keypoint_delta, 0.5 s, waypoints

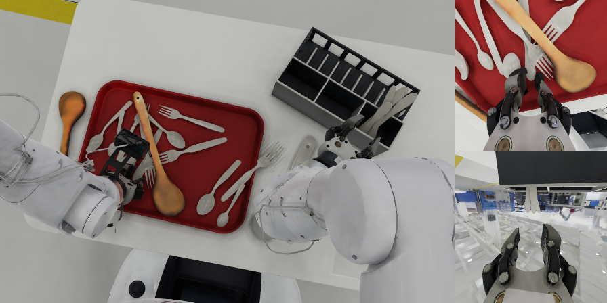R 271 813 178, 70 35 62, -67 5 74, 44. L -215 984 102, 17 94 30, 87 0 -49, 14. Camera 998, 0 99 17, 100 0 0

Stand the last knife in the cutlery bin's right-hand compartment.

R500500500503500496497500503 L455437411462513451486514437
